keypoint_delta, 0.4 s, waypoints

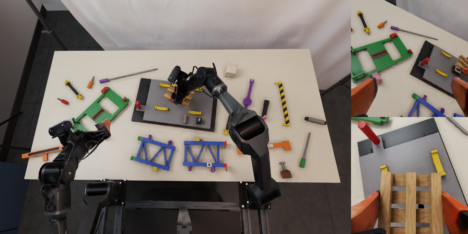R -27 861 420, -53 84 11, 41 14 90, 79. L -300 688 203, 5 68 73, 91 -33 25, 100. Camera 980, -3 94 33, 100 3 0

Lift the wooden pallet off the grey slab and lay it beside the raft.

R491406482453433551431464452 L532463526547387504615492537
